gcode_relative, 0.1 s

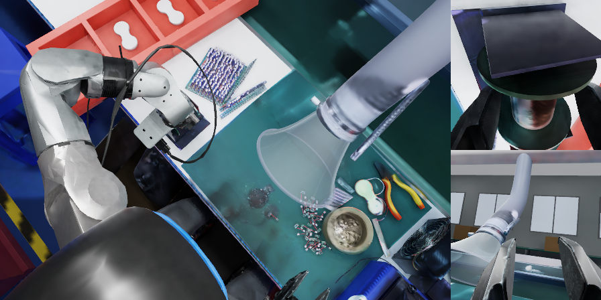R 162 -140 181, 77 20 60, 17 -98 10, 33. L 210 267 50, 14 28 -95, -2 96 28, 56. Camera 105 1 739, 17 19 -97, 74 -67 0

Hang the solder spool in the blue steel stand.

T1 G91 G1 X0.0 Y0.0 Z0.0 A0.0 B0.0 C0.0 S34.0
T2 G91 G1 X-2.3 Y-4.6 Z15.2 A-0.3 B0.2 C-0.1 S56.4
